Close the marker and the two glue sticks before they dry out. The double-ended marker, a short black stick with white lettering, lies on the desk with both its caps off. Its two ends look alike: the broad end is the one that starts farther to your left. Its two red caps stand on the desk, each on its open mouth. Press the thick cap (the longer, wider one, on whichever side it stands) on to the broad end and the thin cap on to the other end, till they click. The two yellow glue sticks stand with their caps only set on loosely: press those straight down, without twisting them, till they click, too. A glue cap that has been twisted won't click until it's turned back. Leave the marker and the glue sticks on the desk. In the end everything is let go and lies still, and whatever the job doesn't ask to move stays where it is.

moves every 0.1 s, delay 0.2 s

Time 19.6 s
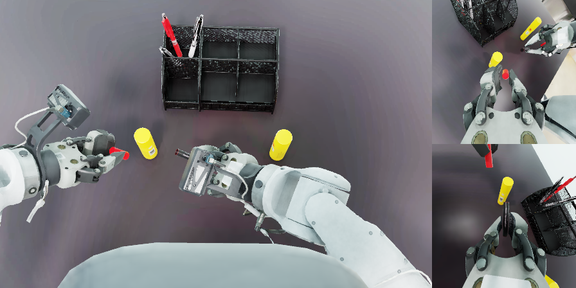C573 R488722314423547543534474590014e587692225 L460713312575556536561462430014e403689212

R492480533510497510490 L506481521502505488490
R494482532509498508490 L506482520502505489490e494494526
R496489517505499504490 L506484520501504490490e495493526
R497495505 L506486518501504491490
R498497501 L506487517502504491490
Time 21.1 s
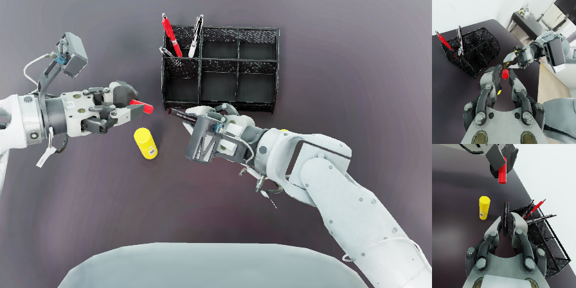C573 R486716327416531545534465587014e583691232 L470703327593527526537449422014e405687233

R498496501
R499496501
R499497500
R499497500
R499496501
R499496501
R499496501
R499497500
R499497500
R499497500
R499497501
R499497501
R499497500
R499498500
R499498501
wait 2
L504502501500501499490
L508504502499502499490
L511506502
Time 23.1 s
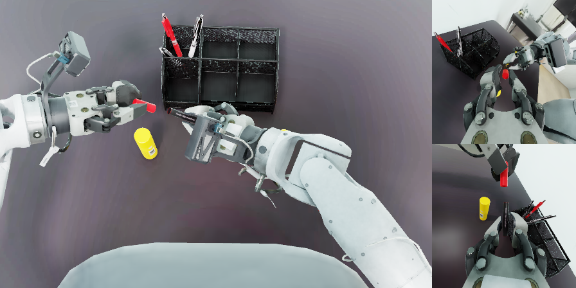C573 R486715327416530545534465587014e583691233 L471703328593527526536450422014e406687233

L511506501
L509506499
L508506499
L506504498
L504502498e495498500
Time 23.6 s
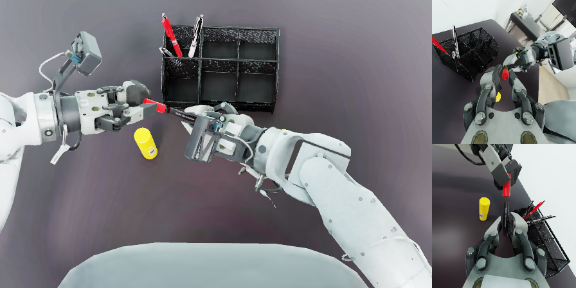C573 R486715327416530545534465587014e583691233 L475705328593526524535449421014e408687235

L503501499e493497501
L502504500
L501504500
L500505498
L502503497
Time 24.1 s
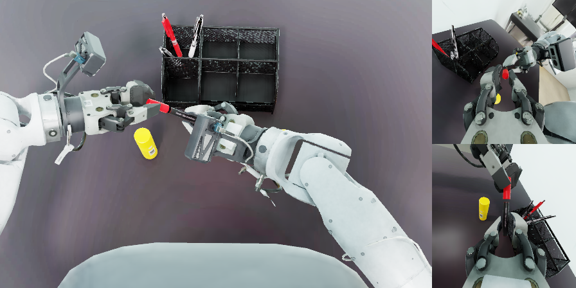C573 R486715327416530546534465587014e583691233 L476706329593526524535449422014e407687235

L502503496
L504504497
L506506498e497498501
L506505498e495497501
L504503497
